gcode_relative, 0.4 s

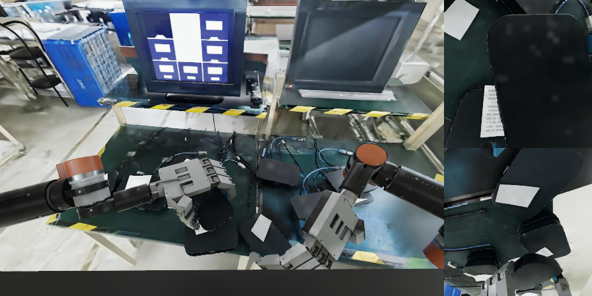R 325 -190 121, 55 46 -69, 48 -86 -19, 133, tips -101 -36 149, -159 -194 131, -128 -210 130, -101 -230 127. L 396 53 124, -1 -1 -100, 82 -57 0, 95, tips -103 35 147, -127 159 144, -95 169 143, -64 179 139. Base. Head 0 47. Camera 129 -1 679, 68 1 -73, 0 -100 -1

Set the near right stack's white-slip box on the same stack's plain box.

T1 G91 G1 X3.1 Y20.7 Z-6.5 A-0.2 B0.0 C2.6 S134.2
T1 M100 (middle) 0.7 0.9 0.5
T2 G91 G1 X14.4 Y26.7 Z-0.9 A0.4 B-0.3 C0.3 S84.6
M100 (base) 0.1 0.2 0.3
